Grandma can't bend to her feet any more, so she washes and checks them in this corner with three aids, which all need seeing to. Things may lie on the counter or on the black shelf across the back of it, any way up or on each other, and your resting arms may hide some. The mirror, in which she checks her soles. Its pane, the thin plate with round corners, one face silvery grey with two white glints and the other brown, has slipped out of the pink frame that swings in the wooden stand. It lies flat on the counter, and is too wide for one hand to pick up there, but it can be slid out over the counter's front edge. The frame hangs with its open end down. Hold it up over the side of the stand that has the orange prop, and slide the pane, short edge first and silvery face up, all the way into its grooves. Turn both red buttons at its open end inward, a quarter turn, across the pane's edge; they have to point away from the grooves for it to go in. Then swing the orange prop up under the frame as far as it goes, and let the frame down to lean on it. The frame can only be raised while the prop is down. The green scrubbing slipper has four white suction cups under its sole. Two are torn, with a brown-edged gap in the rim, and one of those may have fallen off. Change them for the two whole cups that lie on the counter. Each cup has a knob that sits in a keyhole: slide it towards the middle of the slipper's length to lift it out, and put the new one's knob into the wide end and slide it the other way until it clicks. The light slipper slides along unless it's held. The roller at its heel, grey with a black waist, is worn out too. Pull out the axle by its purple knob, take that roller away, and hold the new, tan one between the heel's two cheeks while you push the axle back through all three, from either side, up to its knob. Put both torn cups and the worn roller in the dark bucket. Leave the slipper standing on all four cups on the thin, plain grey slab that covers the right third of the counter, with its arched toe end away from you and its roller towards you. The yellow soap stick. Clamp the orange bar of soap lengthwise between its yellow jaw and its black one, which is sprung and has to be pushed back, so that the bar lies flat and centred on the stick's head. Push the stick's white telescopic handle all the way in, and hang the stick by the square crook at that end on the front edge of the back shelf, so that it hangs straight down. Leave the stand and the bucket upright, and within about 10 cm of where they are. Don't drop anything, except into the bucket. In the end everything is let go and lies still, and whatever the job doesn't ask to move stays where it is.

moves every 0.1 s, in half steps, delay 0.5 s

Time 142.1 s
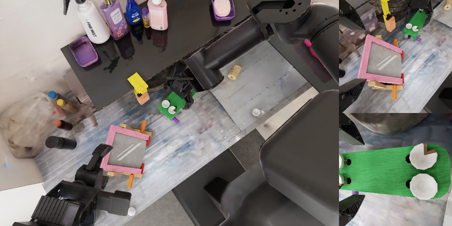C578 R505727314483597482573500432103e574605333 L449670248509591541482542411102e462587144

R500502500500500500460
R500500500500500500460
R500500500500500500460
R500500500500500500460
R500500500500500500460
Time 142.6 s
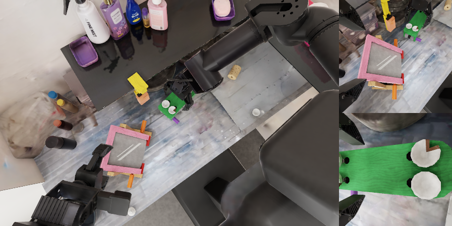C578 R504728313483597482573500431101e574606332 L449670248509591541482542411102e462587144

R502490498
R503482496
R509466486
R514452474
